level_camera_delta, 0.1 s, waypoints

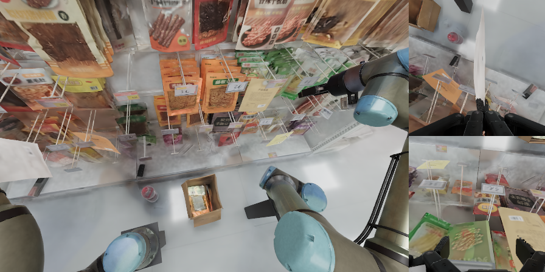R 475 459 483, -13 87 49, -96 2 -28, 87. L -630 462 227, 6 99 12, -84 11 -53, 1. Camera 1314, 8 87 49, 100 -9 0

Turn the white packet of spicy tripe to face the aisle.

L487501502503479493499
